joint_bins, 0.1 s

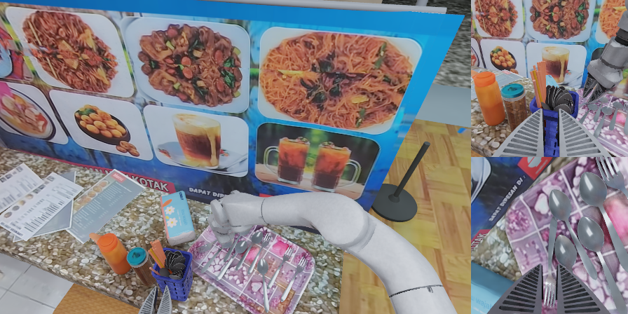R joints 48 5 -127 -71 -136 31 -34, 584 125 61, 29 15 -95, -82 -47 -32, 21. L joints 139 48 -16 -157 -34 -5 40, 336 271 199, 93 3 -37, 4 -100 1, 21. Camera 20 46 1029, 71 1 -70, -1 -100 -3

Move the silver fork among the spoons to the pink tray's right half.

127 130 128 131 128 128 128 47 128 128 128 128 128 128 128 46
